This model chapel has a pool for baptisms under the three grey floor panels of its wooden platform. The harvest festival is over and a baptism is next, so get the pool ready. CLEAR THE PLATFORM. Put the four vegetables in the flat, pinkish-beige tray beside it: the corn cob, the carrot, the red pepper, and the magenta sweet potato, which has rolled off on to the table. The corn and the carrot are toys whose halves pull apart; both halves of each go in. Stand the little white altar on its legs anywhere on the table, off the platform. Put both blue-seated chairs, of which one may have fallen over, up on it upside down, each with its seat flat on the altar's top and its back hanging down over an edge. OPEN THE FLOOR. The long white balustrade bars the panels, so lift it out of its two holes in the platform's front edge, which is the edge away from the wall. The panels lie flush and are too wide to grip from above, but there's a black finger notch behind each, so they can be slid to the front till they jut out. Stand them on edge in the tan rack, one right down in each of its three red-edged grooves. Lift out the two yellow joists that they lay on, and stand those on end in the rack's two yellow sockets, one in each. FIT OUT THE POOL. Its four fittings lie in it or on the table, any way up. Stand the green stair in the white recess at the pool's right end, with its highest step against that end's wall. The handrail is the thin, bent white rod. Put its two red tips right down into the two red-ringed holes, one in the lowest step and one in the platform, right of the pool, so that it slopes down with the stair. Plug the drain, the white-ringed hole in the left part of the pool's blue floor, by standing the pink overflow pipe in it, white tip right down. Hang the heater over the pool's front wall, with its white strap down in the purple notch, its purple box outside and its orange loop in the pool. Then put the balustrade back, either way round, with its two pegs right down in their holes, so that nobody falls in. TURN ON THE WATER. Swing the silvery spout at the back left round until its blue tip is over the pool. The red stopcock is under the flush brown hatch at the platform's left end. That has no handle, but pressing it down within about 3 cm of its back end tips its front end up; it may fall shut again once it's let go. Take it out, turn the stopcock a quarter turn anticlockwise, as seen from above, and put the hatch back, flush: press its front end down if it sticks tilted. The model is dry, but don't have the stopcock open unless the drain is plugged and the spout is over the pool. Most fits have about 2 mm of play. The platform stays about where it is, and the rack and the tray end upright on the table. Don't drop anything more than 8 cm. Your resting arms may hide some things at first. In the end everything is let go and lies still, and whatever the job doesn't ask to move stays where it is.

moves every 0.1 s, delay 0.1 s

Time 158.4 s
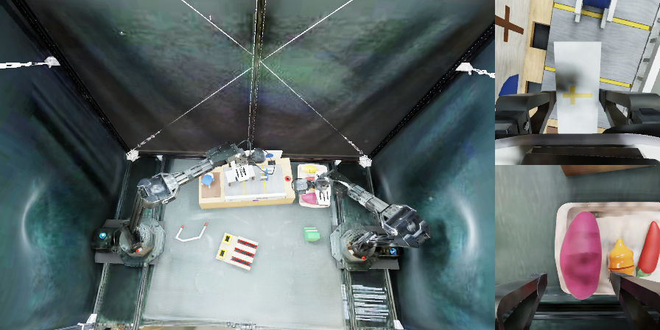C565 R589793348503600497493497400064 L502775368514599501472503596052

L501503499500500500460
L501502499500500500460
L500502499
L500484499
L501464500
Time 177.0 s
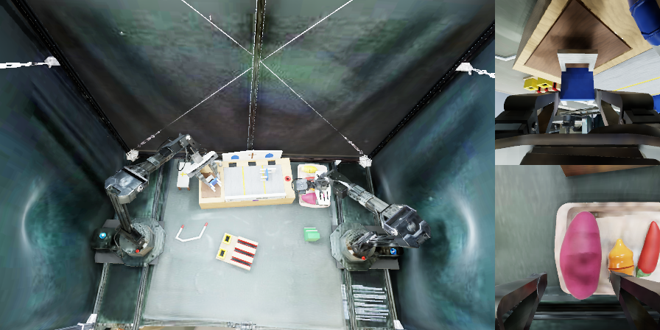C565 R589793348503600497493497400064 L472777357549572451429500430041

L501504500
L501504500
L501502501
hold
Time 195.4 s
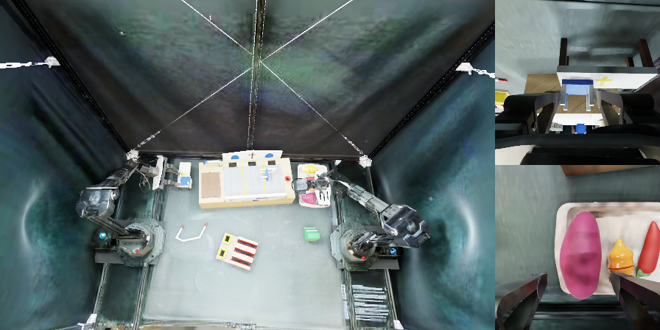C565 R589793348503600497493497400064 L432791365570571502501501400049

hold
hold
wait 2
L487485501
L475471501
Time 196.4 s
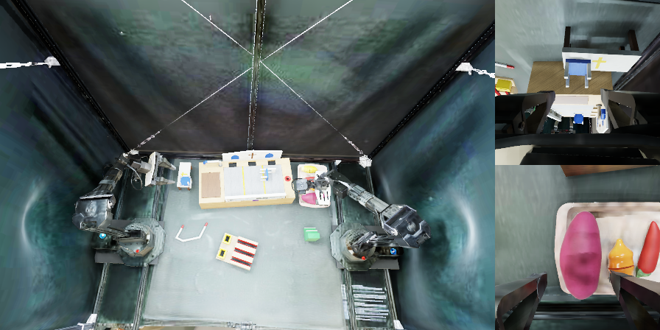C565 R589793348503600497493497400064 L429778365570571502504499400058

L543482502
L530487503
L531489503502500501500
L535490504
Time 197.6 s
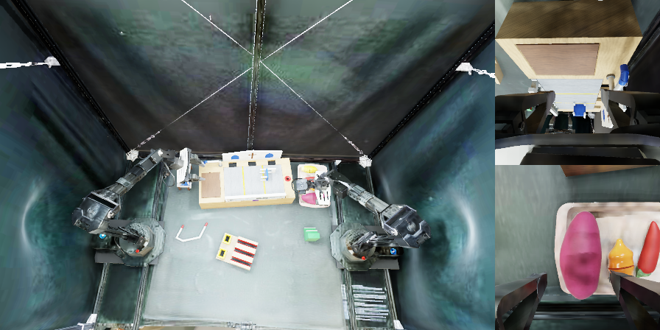C565 R589793348503600497493497400064 L462770366565576503505499400058

L544490503502500501500
L534492501
L533492502502500501505
L537490504501499501505
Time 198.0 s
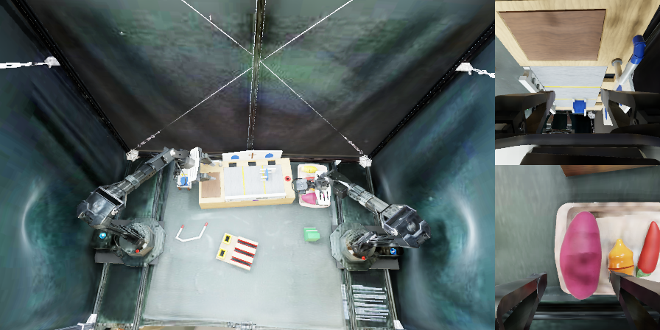C565 R589793348503600497493497400064 L474769366564577503505500400059

L544489503
L534490500
L533491501
L538489502502499500500
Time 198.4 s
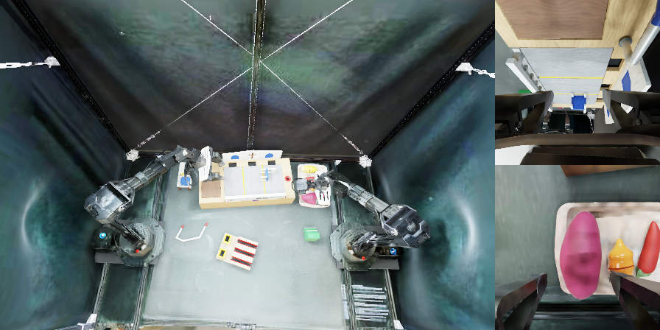C565 R589793348503600497493497400064 L485768367562578503506499400062

L545488501
L535489499
L534489500502501500500
L537488502501499500500
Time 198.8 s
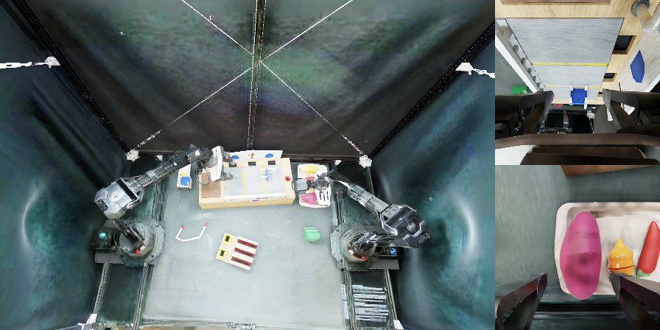C565 R589793348503600497493497400064 L496767367561579504508500400062

L545487500
L534488498502501500500
L534488498
L535488500502500500500
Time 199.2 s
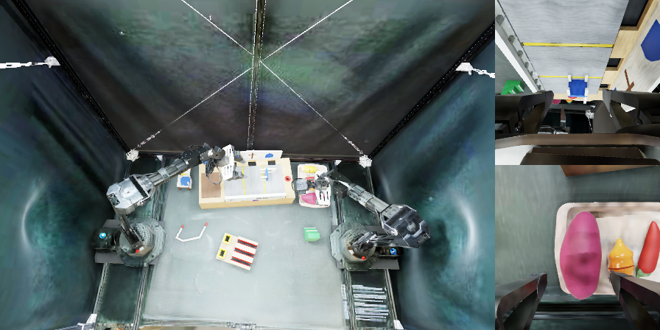C565 R589793348503600497493497400064 L507766368559580505509500400062

L536488500
L533487497
L522487497
L516493499
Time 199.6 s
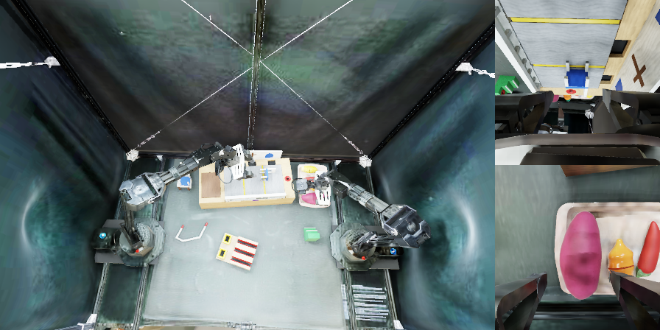C565 R589793348503600497493497400064 L517766369558581505509500400062

L514496499501500499500
L514499499
L514496498
L512495498
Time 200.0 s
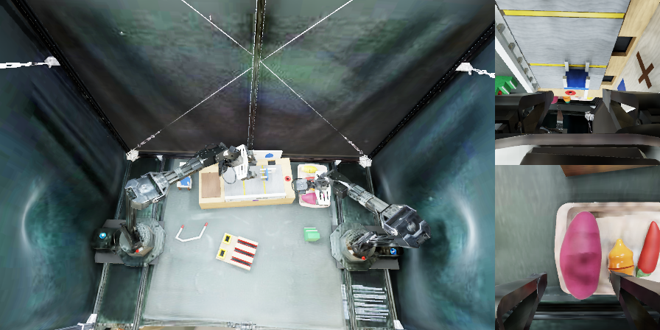C565 R589793348503600497493497400064 L520769369557582505510500400062

L511495499502500498500
L511495498502500497500
L512494498502500497500
L510492497502500497500
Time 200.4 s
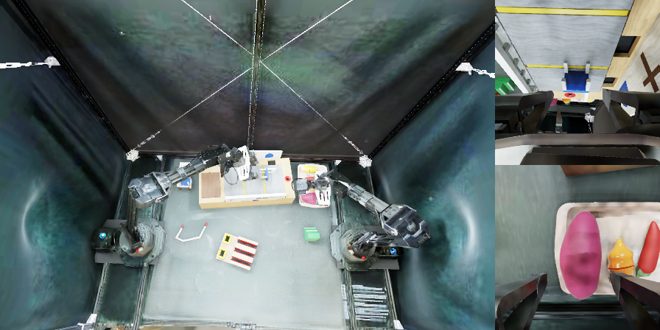C565 R589793348503600497493497400064 L522771369557582506510500400062

L508491497
L506489498
L505489498
L505489498
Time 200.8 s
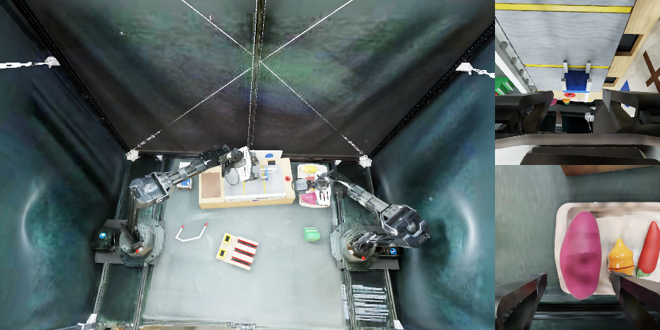C565 R589793348503600497493497400064 L523772369558581506510500400062

L505489498
L505489498
L505489498
L505489498
L505490497
L503491498
L502494499
L501494501
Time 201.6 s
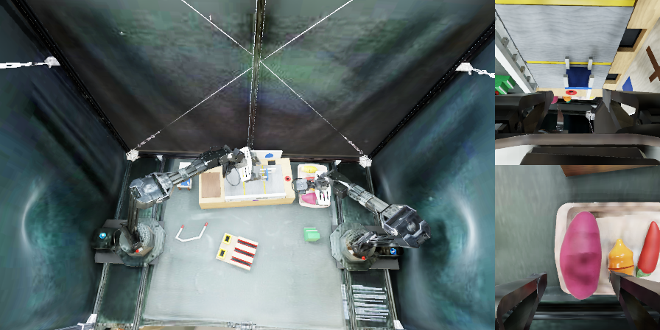C565 R589793348503600497493497400064 L524771368558581506510501400062

L501494501
L501495500
L501495500
L501495500
L501495500
L500496500
L500495500
L500496500
L500496499
L500496499
L500496499
L500496499
L500496499
L500496499
L499496500
L500497499
L500497499
L500498500
L500498500
L500497499
L500498499
L500497499
L500499500
L500498500
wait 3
L502506500
L505512501
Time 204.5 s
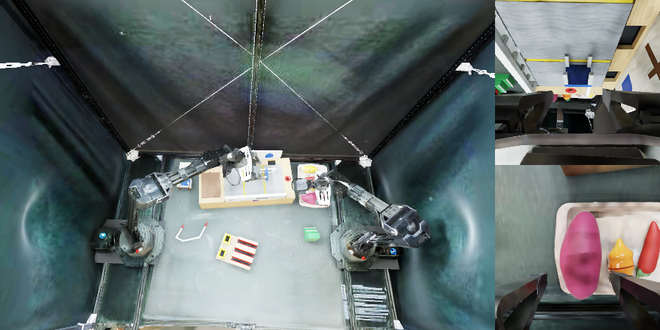C565 R589793348503600497493497400064 L524770369559580507510501400062

L506516501
L504518499
L503520498
L503521498
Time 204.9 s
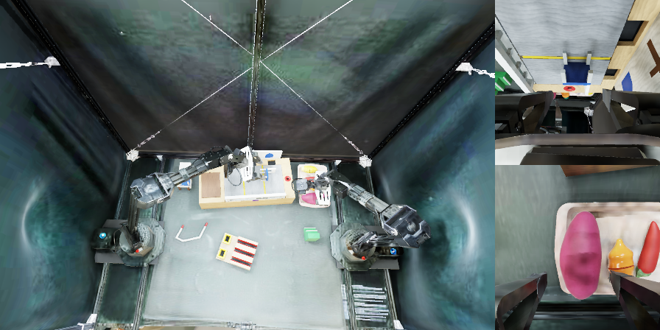C565 R589793348503600497493497400064 L526770369561579508511502401062

L503523499
L502522499
L502521499
L502522498498500503500
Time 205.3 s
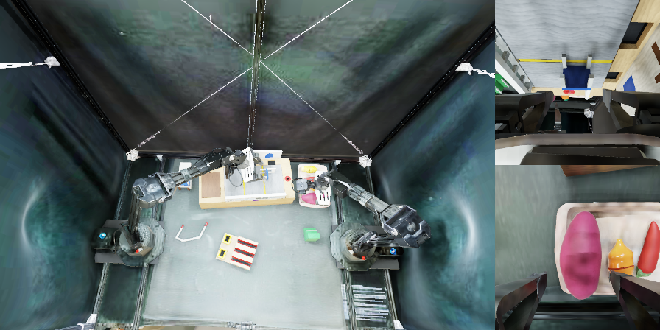C565 R589793348503600497493497400064 L527773369561579508511502401062

L501520498499500503500
L500516498
L500514498
L499514499
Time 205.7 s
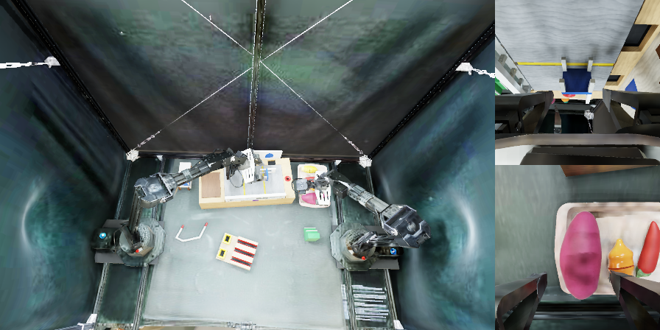C565 R589793348503600497493497400064 L528775369560579508511502401062

L499514499
L499511499
L499509499
L499509499
